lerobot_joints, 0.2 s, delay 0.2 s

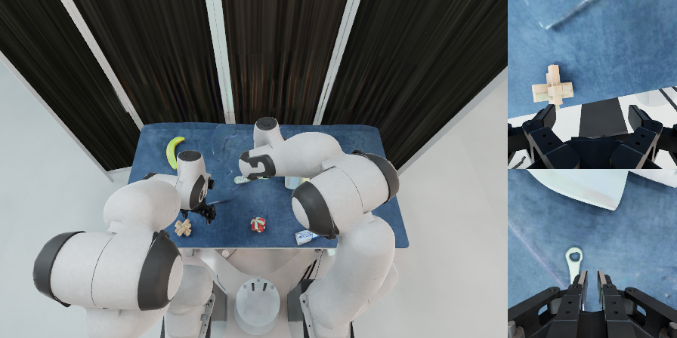R joints 31 17 -7 -130 3 145 58, 482 -32 97, -2 -2 -100, -99 -16 3, 13. L joints 3 -16 -9 -165 0 132 -36, 267 232 117, -29 8 -95, -25 -97 0, 85. Camera -83 8 1139, 49 1 -87, 1 -100 0
{"right_j1.pos": 31.3, "right_j2.pos": 16.6, "right_j3.pos": -6.6, "right_j4.pos": -130.1, "right_j5.pos": 2.7, "right_j6.pos": 145.0, "right_j7.pos": 58.3, "right_grip.pos": 16, "left_j1.pos": 2.7, "left_j2.pos": -16.0, "left_j3.pos": -9.3, "left_j4.pos": -165.4, "left_j5.pos": 0.1, "left_j6.pos": 132.5, "left_j7.pos": -36.3, "left_grip.pos": 100}

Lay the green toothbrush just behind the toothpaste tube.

{"right_j1.pos": 33.9, "right_j2.pos": 19.8, "right_j3.pos": -5.0, "right_j4.pos": -124.6, "right_j5.pos": 2.7, "right_j6.pos": 143.2, "right_j7.pos": 62.9, "right_grip.pos": 65, "left_j1.pos": 2.7, "left_j2.pos": -16.0, "left_j3.pos": -9.3, "left_j4.pos": -165.4, "left_j5.pos": 0.1, "left_j6.pos": 132.5, "left_j7.pos": -36.3, "left_grip.pos": 100}
